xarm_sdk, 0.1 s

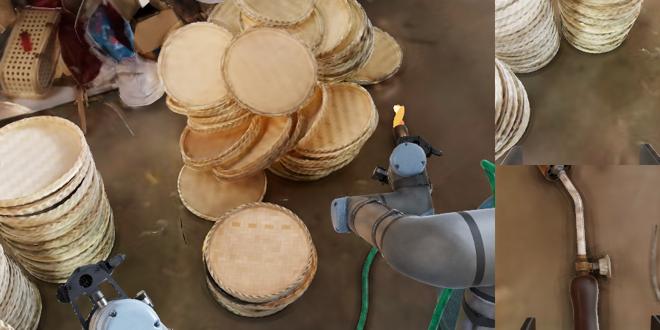R 387 -683 75, 19 -38 -90, -90 -44 0, 87. L 374 146 430, 50 0 -86, 1 -100 0, 88. Camera -93 210 1408, 47 -37 -80, -62 -79 0
right.set_servo_cartesian([387.3, -683.0, 74.8, -179.9, -25.2, -64.0])
right.set_gripper_position(847)
left.set_servo_cartesian([374.1, 146.0, 430.4, 180.0, -30.2, 0.5])
left.set_gripper_position(850)

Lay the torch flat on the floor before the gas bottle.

right.set_servo_cartesian([392.7, -684.4, 55.0, -180.0, -25.2, -64.0])
right.set_gripper_position(559)
